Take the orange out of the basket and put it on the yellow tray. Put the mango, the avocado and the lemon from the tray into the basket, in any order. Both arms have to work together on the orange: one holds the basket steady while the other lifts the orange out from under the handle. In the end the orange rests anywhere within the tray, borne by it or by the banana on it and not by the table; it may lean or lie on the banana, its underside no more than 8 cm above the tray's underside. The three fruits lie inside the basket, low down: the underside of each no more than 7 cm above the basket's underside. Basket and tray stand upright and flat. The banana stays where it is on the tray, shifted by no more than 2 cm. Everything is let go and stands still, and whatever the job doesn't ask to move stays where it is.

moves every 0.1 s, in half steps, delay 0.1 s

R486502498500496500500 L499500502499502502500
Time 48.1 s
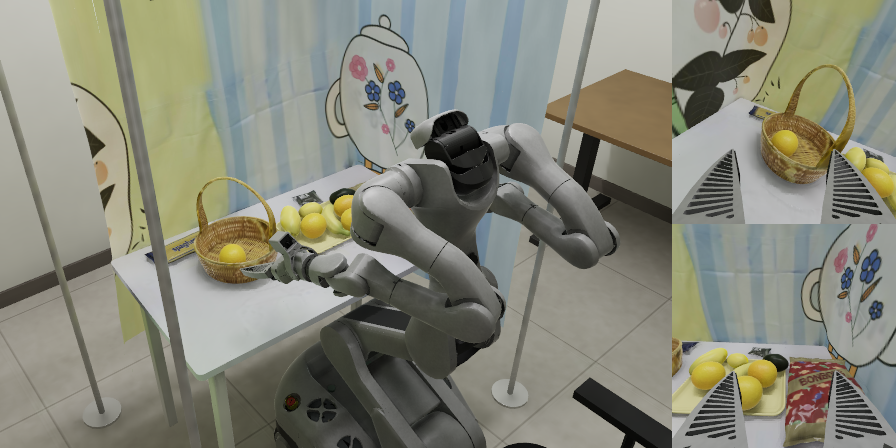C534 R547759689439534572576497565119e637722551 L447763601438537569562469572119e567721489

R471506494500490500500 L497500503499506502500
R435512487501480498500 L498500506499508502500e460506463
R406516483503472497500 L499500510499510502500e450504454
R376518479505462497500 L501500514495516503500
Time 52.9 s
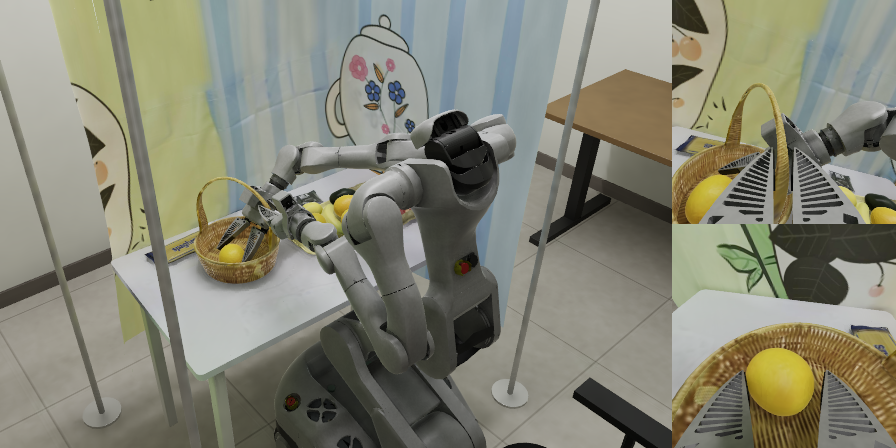C534 R420794638448567447427496568097e542723648 L448750642447522582576470557020e529751497

R502504494500500500490 L500500500500500500491
R502502494500500500490 L500498500500500500493
R506508500498500499490 L500498500500500500495
R503506500498500499495 L500498500500500500495
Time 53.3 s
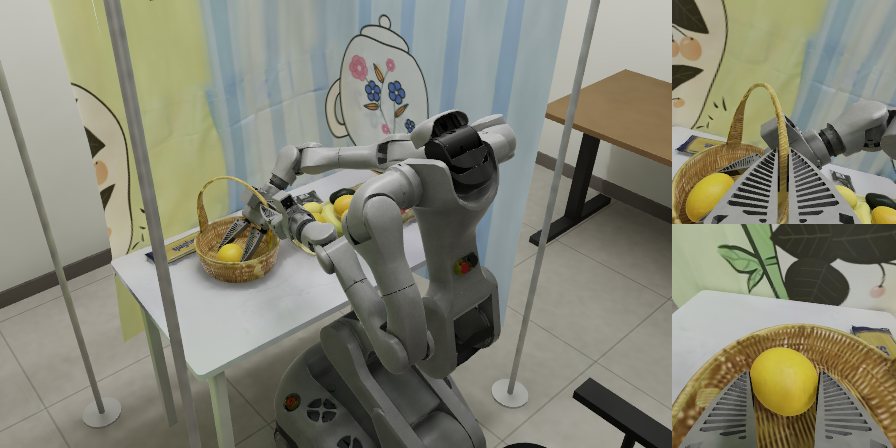C534 R420794637447566447427497568087e542724648 L448750642447522582576471558010e529751497

R503502500501500498495 L502496501502502501495
R502502501501500498495 L502496501500502500505
R503506503501500498505
R502504501
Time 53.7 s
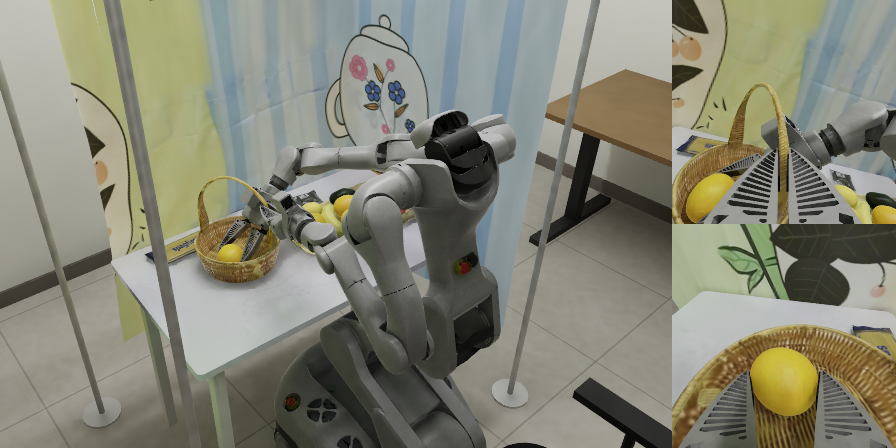C534 R420794637448566446427497568087e541724648 L448750642447522582577471557010e529751497

hold
hold
R502502501
R502502501
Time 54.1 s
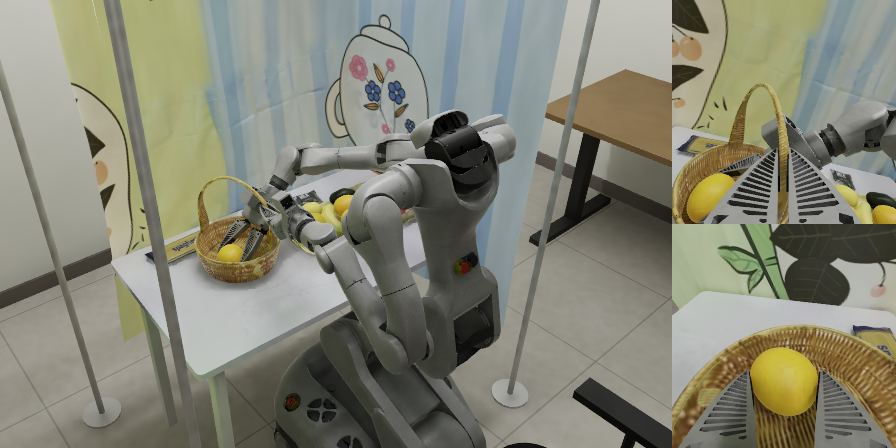C534 R420794637448566446427497568087e541723648 L447750642447523582577471558010e529751497

R502502501
R502502501
R505490510
R507478516
R517460541497506500500 L496502499
R524442558496510502500 L494504498
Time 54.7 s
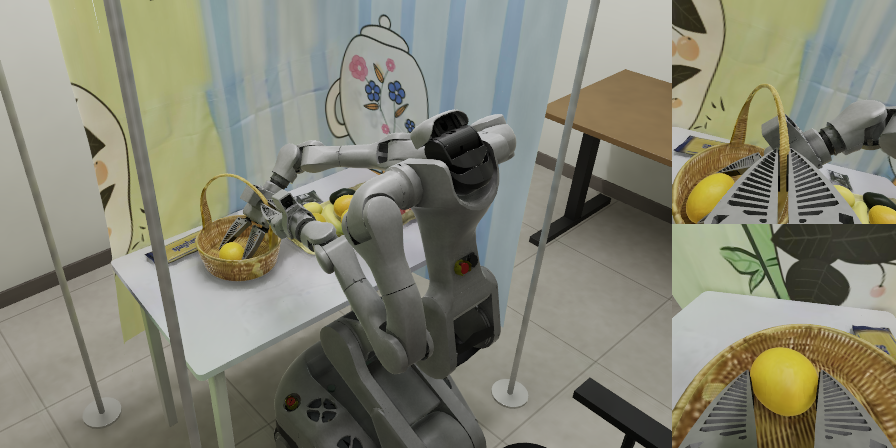C534 R421792638448566446427497568087e544724651 L448749642448522582577470557009e528751497

R547446572493520502500 L497504497
R558448576490528502500 L497506497
R577458576492536501500 L497506497
R582460567494538500500 L498504499
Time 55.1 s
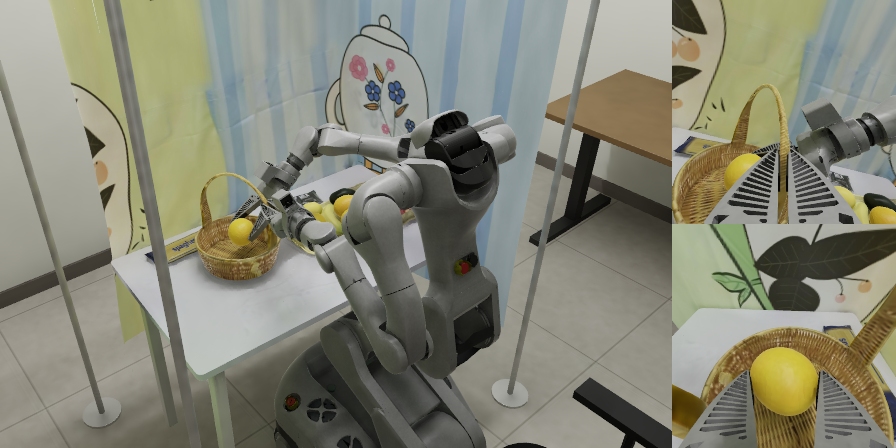C534 R428778652438562452438499578087e560730663 L448749642448522582577470557009e528751498

R592470552496542502500
R596474542499546502500
R607498520500552506500
R608514506501556508500
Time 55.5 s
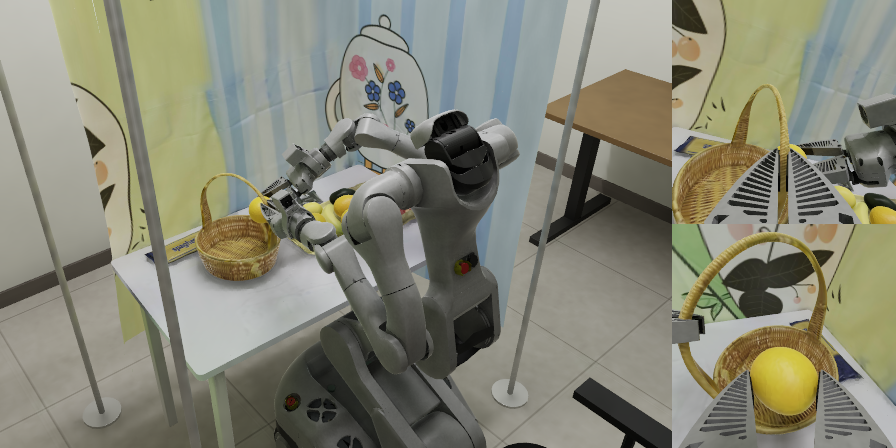C534 R443767665422557474467498594087e583742663 L448750642448522582577470557009e528751498

R602540479498550509500
R585546468498544509500
R559536471496532505500
R536524476496520502500
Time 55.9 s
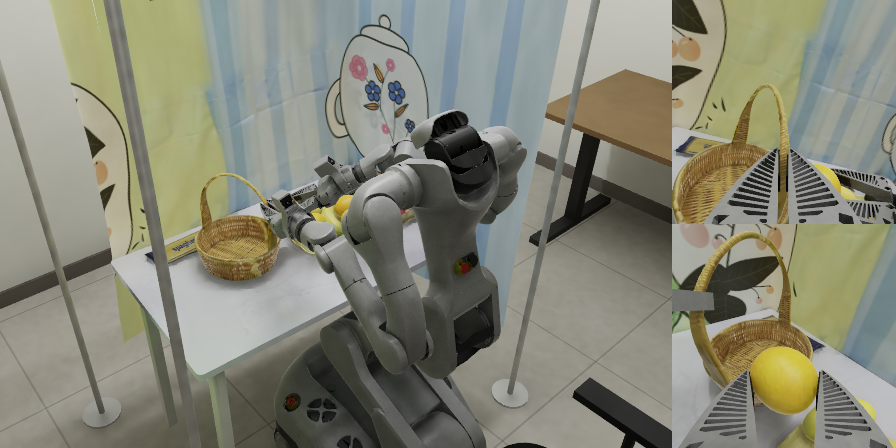C534 R460772665414551503501496600087e601758641 L448750642447522582577471557009e528751498

R518508492500510500500e521506476
R508502497e513500500
R504498501
R502492501
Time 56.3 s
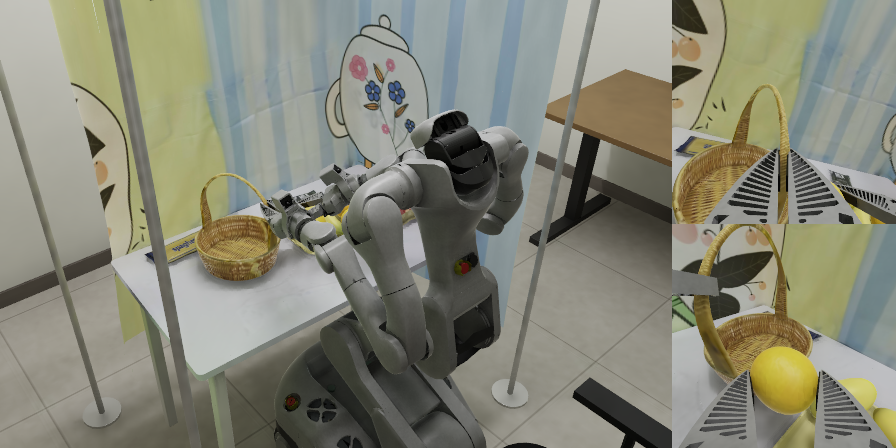C534 R463775663415551508508498600087e605761633 L448750642447522582577471557009e528751498

R500492500
R500492500
hold
hold
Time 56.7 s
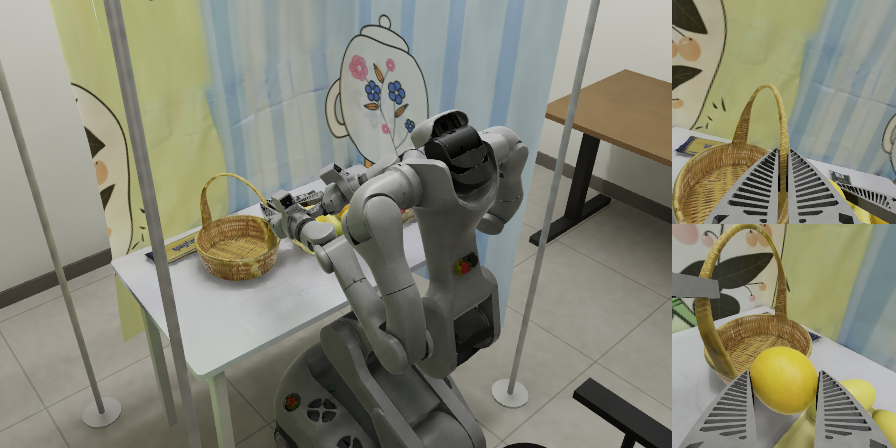C534 R463774663414551508508497600086e605761633 L448750642447522582577471557009e528751498

hold
hold
R507504498499506502500 L500500500500500500530
R513508498500512503500 L500500500500500500530
R532522490499526502500 L504496493502500501526
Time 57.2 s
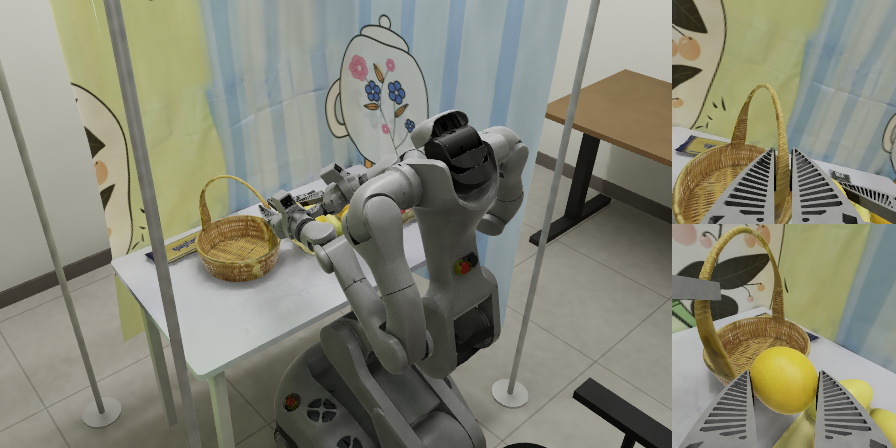C534 R464774664414551511511497599086e606761630 L448750642448522582577471557027e529751497

R544526482497538503500 L510494485500500500511
R562540474493550499500 L516488463500500500505
R569546475491558495500 L516484445
R561558484489554488500e483482357 L506484431500498500510
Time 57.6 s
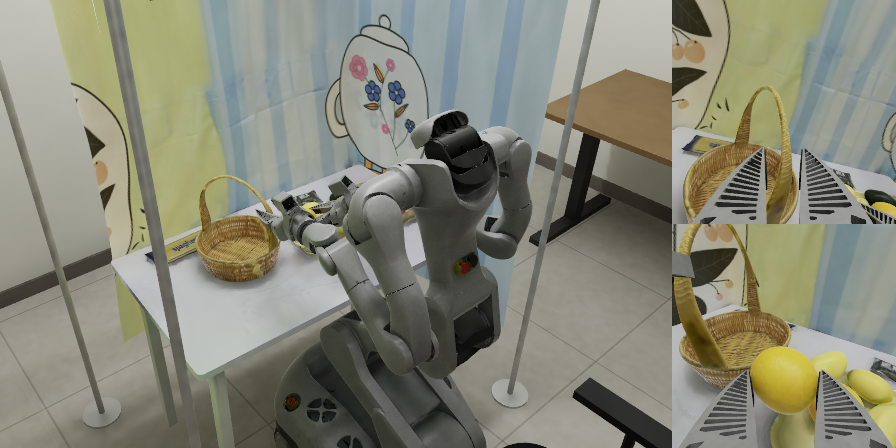C534 R474779663422550536540496592086e609763608 L449749637447522582577471558045e532747493

R548568496486546485500e457478390 L494486424500498500510
R523568504489528488500 L494490437501500498521
R503562503491512492500 L498496453503502497517
R496542507497504497500 L499496467501502498509e510460469
